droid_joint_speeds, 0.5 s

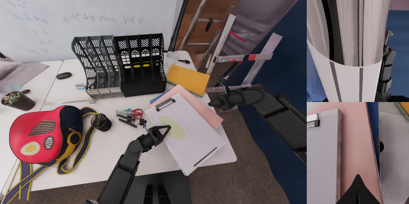R joints -7 48 18 -102 -68 11 69, 465 -263 228, 20 49 -85, 51 -79 -34, 0. L joints -22 -1 -20 96 83 -12 -38, 355 -48 190, 53 -85 -4, 5 -2 100, 18. Torso joints 0. Base. Camera 218 25 673, 50 -1 -87, 0 -100 1

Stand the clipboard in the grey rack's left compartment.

[0.00, 0.00, 0.00, 0.00, 0.00, 0.00, 0.00, 1.00, -0.20, -0.19, 0.19, 0.75, -0.18, 0.45, 0.03, 1.00, 0.000, 0.000, 0.000, 0.000]
